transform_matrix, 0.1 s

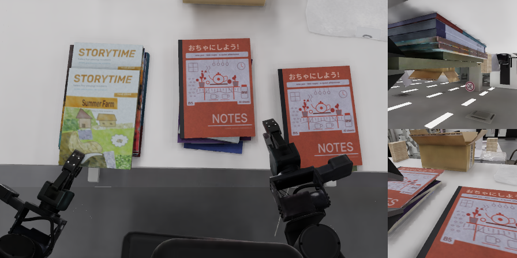R 388 -123 91, 82 30 -49, -46 -18 -87, 36. L 288 316 62, 93 -38 0, 0 0 100, 12. Camera 138 31 1152, 22 2 -98, 9 -100 0
right matrix: 0.345 -0.460 0.818 0.388 -0.938 -0.179 0.296 -0.123 0.010 -0.870 -0.494 0.091; gripper: 0.036
left matrix: 0.376 0.001 0.927 0.288 0.927 0.002 -0.376 0.316 -0.002 1.000 0.000 0.062; gripper: 0.012

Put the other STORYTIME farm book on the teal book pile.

right matrix: 0.346 -0.463 0.816 0.388 -0.938 -0.175 0.298 -0.123 0.004 -0.869 -0.495 0.090; gripper: 0.037
left matrix: 0.376 0.004 0.927 0.282 0.927 0.003 -0.376 0.316 -0.004 1.000 -0.003 0.062; gripper: 0.036
